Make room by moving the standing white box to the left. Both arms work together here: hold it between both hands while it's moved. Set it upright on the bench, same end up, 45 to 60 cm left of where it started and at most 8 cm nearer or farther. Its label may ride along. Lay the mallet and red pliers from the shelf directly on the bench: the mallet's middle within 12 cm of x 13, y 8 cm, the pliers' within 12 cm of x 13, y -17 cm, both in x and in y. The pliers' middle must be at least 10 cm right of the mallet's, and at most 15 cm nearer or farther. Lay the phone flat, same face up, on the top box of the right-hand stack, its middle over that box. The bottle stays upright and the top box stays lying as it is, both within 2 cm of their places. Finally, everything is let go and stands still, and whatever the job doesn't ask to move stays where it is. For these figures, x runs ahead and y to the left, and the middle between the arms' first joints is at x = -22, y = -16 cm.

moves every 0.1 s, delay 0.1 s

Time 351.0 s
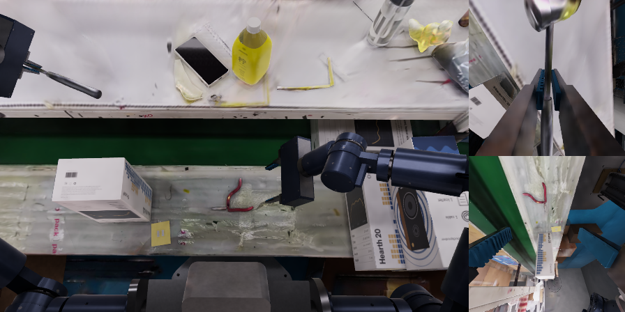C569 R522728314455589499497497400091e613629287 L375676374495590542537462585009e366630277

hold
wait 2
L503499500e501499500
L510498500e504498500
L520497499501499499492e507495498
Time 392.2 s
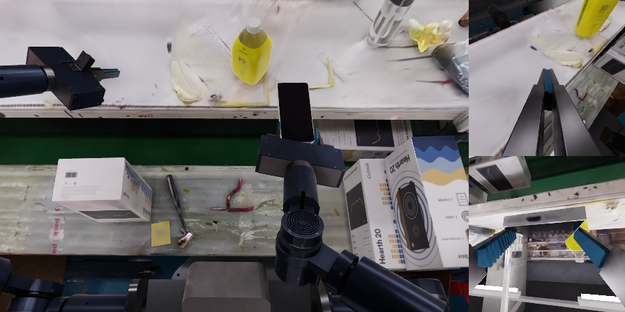C569 R535671331515559580402497520079e576607228 L428671368553566554572499430000e363620260

R514501497501506500490
R514502497500506500490
R509501498500504500490
R509502498500504500490
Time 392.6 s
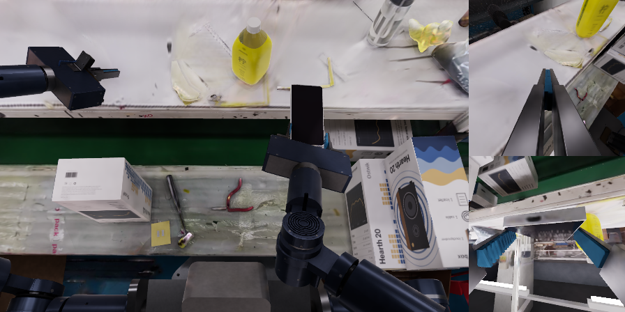C569 R541672330521558578404497528079e575607227 L428671368553566554572499430000e363620260

R513502497500506500490
R514502497500506500490
R513502497500506500490
R514502497500506500490
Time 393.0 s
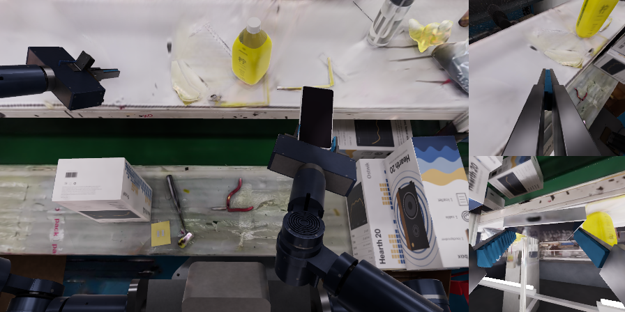C569 R546673329527558576407497535079e574607226 L428671368553566554572499430000e363620260

R514502497500506500490
R510501497500504500490
R509502497500504500490
R512503497500506500490
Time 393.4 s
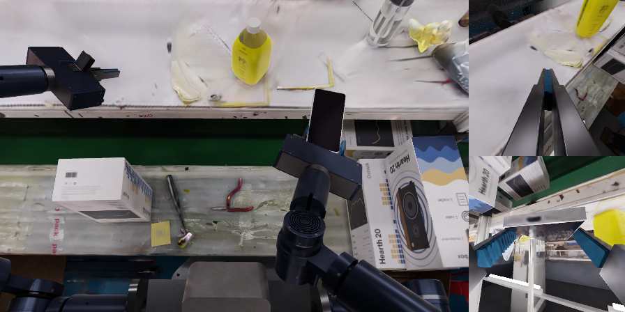C569 R551674327533558574409497542079e574608225 L428671368553566554572499430000e363620260

R514503497500506500490
R514502497500506500490
R514502497500506500490
R514502496500506500490
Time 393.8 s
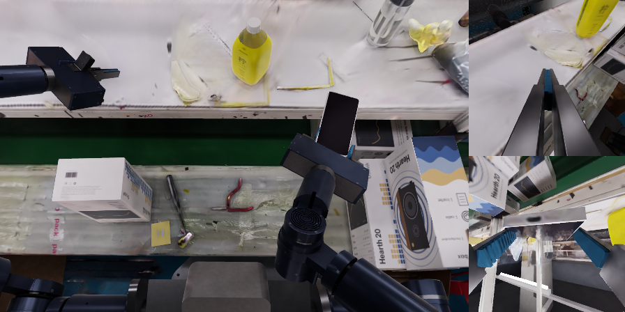C569 R557675326540558571414497550079e573608225 L428671368553566554572499430000e363620260

R510502497500504500490
R510502498500504500490
R512503497500506500490
R514503496500506500490
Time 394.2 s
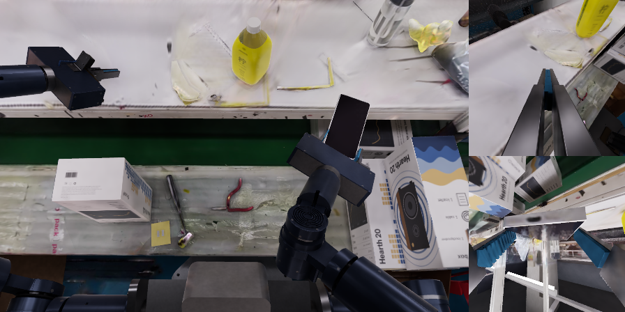C569 R562676325545558568418497557079e572608225 L428671368553566554572499430000e363620260

R514503496500506500490
R513503496500506500490
R514503497500506499490
R511502498500504500490
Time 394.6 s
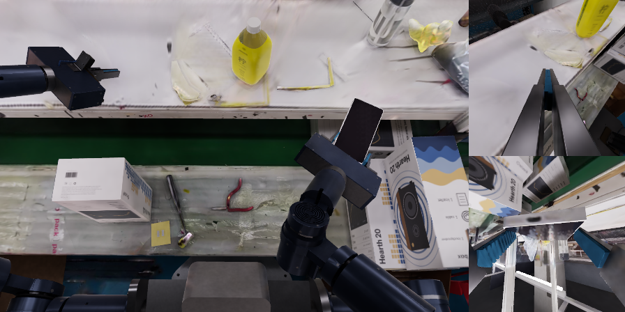C569 R568677323551558564423497564079e571608225 L428671368553566554572499430000e363620260

R510502497500504500490
R513503496500506500490
R514503496500506500490
R513503496500506500490
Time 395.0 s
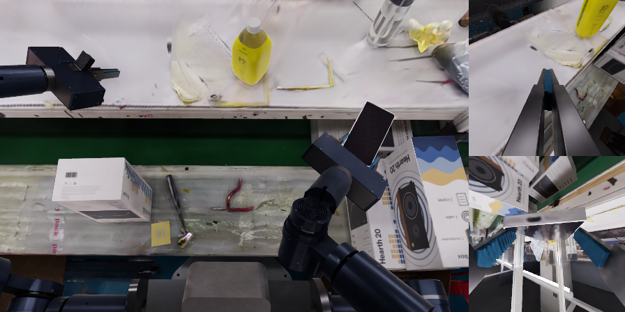C569 R573678322555558560428497569079e570609225 L428671368553566554572499430000e363620260

R513503496500506500490
R514504496500505500490
R512503497500505500490
R511502497500505500490
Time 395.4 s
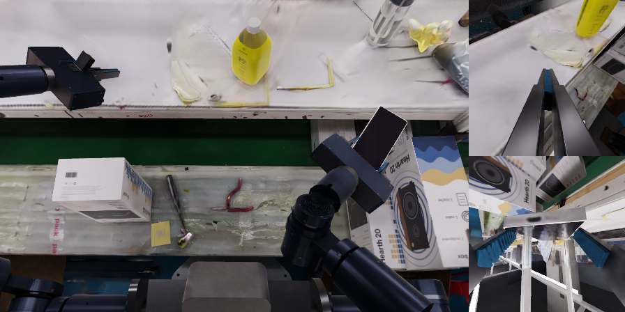C569 R578679320560558555434497575079e570609226 L428671368553566554572499430000e363620260

R512503497500505500490
R513503497500506500490
R514504496500506500490
R514504496500506500490
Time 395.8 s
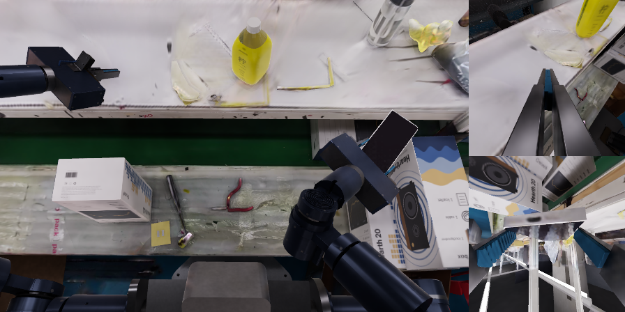C569 R584680319564558550440497580079e569609227 L428671368553566554572499430000e363620260

R513503496500506500490
R511503497500505500490
R511503497500505500490
R513504496500505500490
